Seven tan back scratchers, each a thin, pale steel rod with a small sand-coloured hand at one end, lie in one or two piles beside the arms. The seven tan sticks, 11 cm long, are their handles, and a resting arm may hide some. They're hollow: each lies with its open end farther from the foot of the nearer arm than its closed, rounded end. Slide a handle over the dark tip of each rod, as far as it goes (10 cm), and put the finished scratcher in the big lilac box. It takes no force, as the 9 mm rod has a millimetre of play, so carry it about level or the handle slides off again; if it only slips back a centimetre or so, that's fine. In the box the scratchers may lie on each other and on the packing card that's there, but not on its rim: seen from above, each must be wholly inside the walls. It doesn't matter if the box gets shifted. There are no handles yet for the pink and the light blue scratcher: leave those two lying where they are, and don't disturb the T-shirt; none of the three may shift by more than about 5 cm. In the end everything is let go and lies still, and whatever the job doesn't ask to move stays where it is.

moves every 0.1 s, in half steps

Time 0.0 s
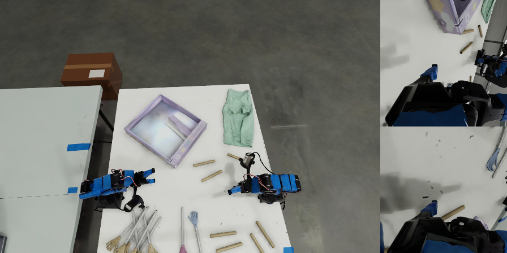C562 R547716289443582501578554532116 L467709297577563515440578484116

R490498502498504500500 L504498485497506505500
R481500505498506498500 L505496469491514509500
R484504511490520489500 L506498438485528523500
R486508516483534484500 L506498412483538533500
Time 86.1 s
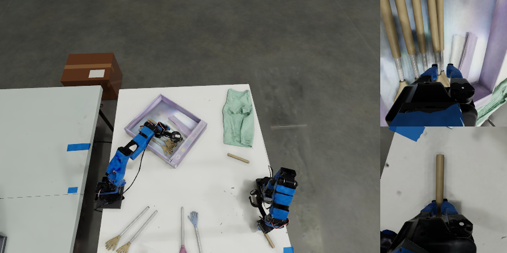C562 R573726253496599489588508546012 L474718359527590535447544427022

R496482499502508500489 L497484496
R480466499502524500490 L511468482496506501500
R462454502502540498490 L527458467496510501500
R439452512506562497490 L548464435494520501500
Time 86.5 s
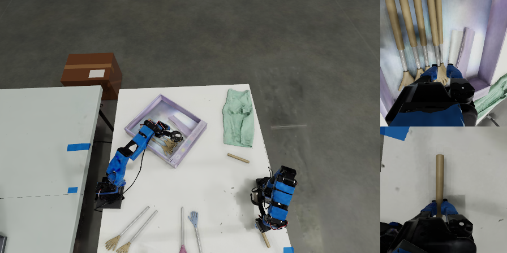C562 R568720255497600495596504528012 L476711355527591532444542428022

R423452523509582494490 L564480407491530506500
R415458536511592492490 L568488384493540505500
R413466549511594490490 L568502369493542505500
R417480564511596490490 L555502362493544507500
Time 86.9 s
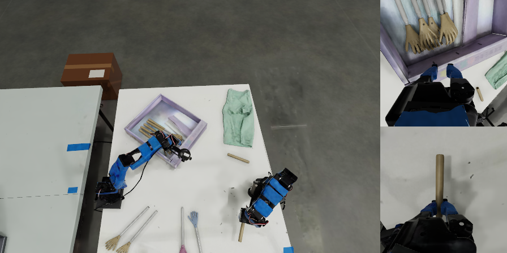C562 R550711263500600501594500465012 L489708332531593519426536443022

R423490575510598488490 L542504358491544509500
R435496589508598487490 L521506357492542513500
R445500600508596487490 L507506357492544515500
R460502602506590485490 L492506362496544515500
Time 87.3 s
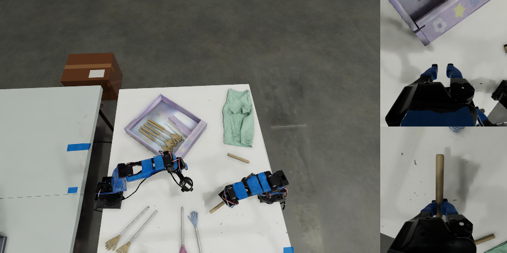C562 R537710281510599502550497413012 L495708304529595506411530466022

R469502598504584485490 L482506363496544513500
R483502572502560489490 L469504369498542512500
R494502548501538492490 L460504375500544514500
R500508524501520492490 L447504383500544514500
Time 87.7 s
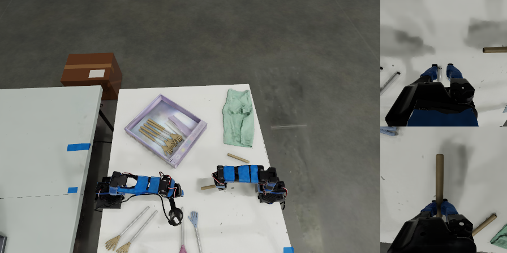C562 R534710294516599499515496401012 L489708278523597497403523493022

R503514508501508492490 L438506391502542514500
R502514502499502494490 L427504402504542514500
R500514502 L423504409506544513500
R500510500 L414504421506544513500
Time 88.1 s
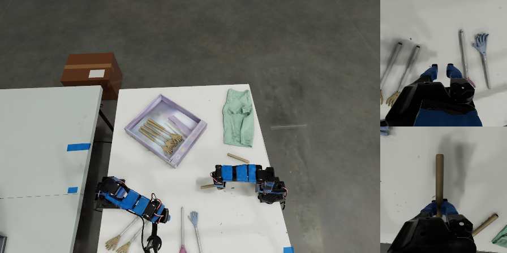C562 R534712295519598498513496401012 L475708258514599494404515522022

R502506500 L410506430508544513500
L408506442510542513500
L405506453510540511500
L417522465509536507500
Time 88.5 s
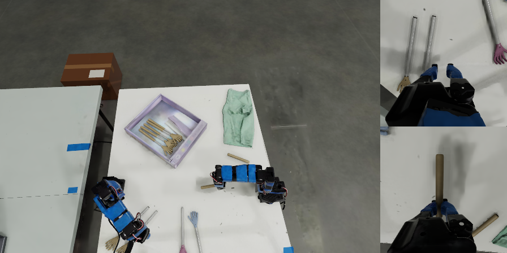C562 R534712295519598498513496401012 L458709246506600496412507548022

L431536473507532505500
L447554486509524505500
L459566497509518505500
L470554505511510506500
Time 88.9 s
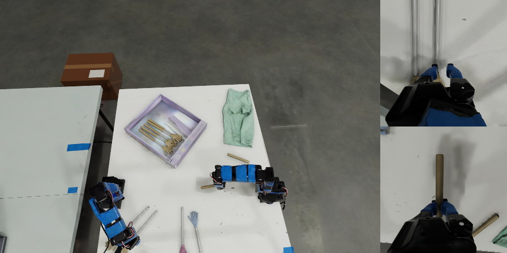C562 R534713295520598498513496401012 L449719243504600498420504560022

L477536506509508505500
L486520504504504501500
L491510508507502503500
L495506505
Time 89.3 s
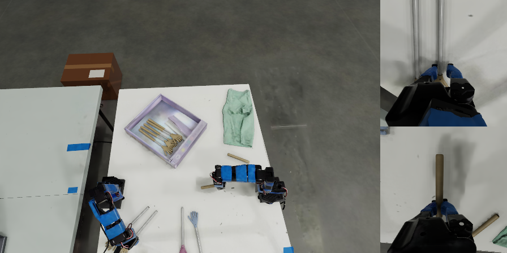C562 R534713295520598498512496401012 L447722243503600499421503561022

L494506503
L494506503
L494506503
L496502501
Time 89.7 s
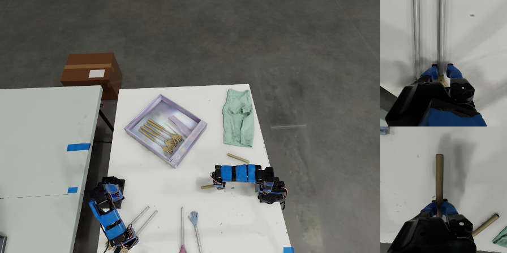C562 R534713295520598498512496401012 L447722243502600500421502562022

hold
hold
hold
L498516502
L498530502
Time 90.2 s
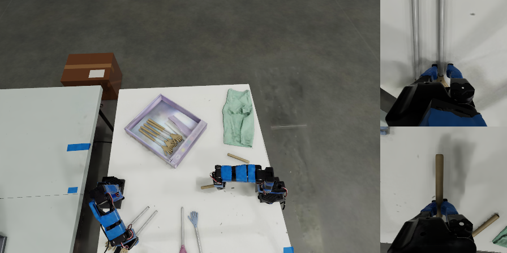C562 R534713295520598498512496401012 L447724243502600500422502562022

L497526505
L497516507
L504506501498500498500
L510502498498498498500
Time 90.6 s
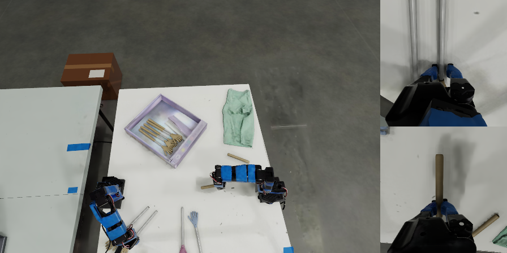C562 R534713295520598498512496401012 L447727243503600500422502562022

L508502501500496500477
L506502501502496502477
L506502501502498502488
L508502499502498502492
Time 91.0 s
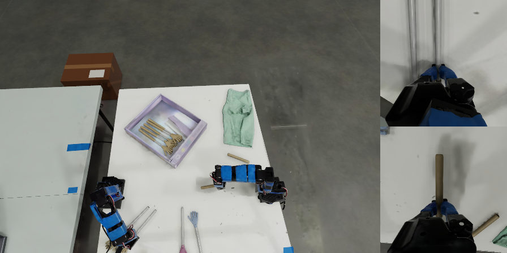C562 R534713295520598498512496401011 L447727243502600500421502562009

L508490499500500500492
L508480499498502498492
L521468507498508498492
L534460511498514498492
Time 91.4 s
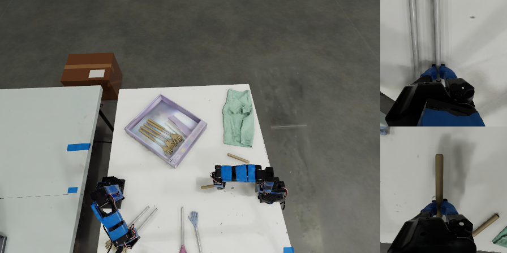C562 R534713295520598498512496401011 L449724245500600503424498565008

L558470531500520502492
L573480549501530504492
L580490566501532506492
L581494578499536508492
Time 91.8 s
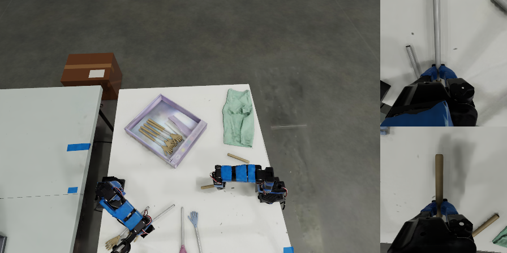C562 R534713295520598498512496401011 L462720255497600504445495584008

L575498589497534509492
L566498597495534509492
L552496595493532509492
L541496589493528507492
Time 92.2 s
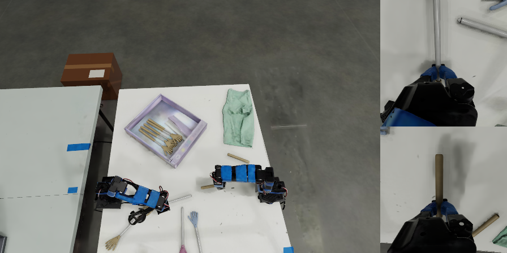C562 R534713295520598498512496401011 L474720274490599503473495596008

L527498565494518503492
L517498544496510501492
L520488521496506490492
L528480508497500480492
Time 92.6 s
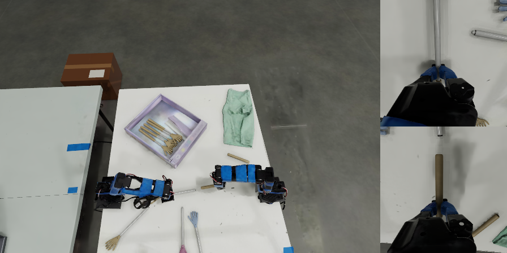C562 R534713295520598498512496401011 L477720281489599501480497598008

L519486503498500486492
L512490502498500490492
L509492503499500494492
L507492505
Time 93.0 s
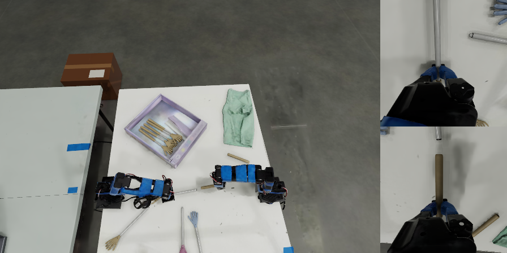C562 R534713295520598498512496401011 L478720281492600501480498598008

L507492505
L507492503
L505496503
hold
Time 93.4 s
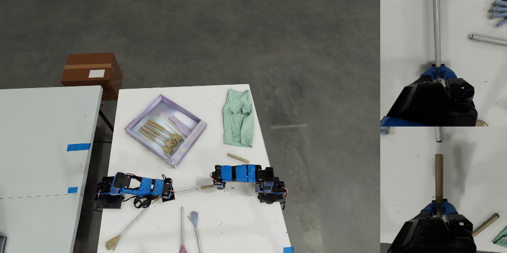C562 R534713295520598498512496401011 L478719281494600501480498598008

hold
hold
hold
R494506501501498504490
R490514502499494508490
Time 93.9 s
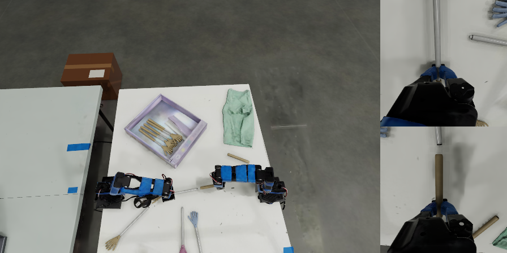C562 R533714295517598499513496401011 L479719281494600501480498598008

R492518501499494506490
R492516501499496506490
R490512502499496508490
R490508502499494506490
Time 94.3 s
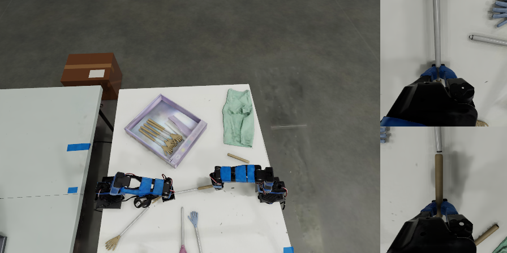C562 R531717295512599499515497401011 L479719281494600501480498598008

R488506502499494506490
R488504502499494508490
R490506502501496506490
R494508499
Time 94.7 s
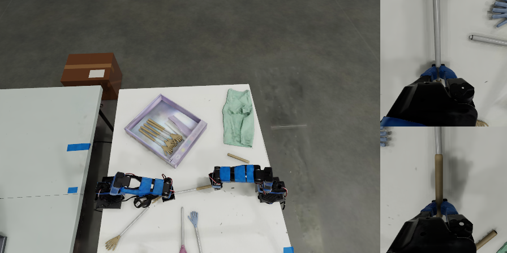C562 R529718295508600499518498402011 L479719281494600501480498598008

R496510499500496500490
R494512501
R494504501500496502490
R492496499501496506490
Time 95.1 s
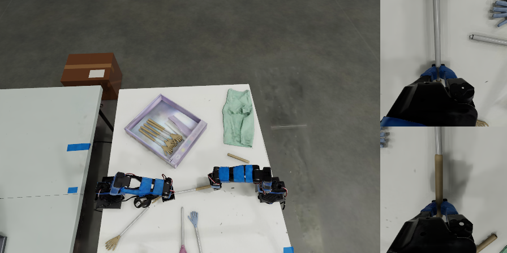C562 R528719295507600499519498402011 L478719281494600501480498598008

R494498499500496514490
R494502499501496520490
R498506498502498522490
R498506500502498524490
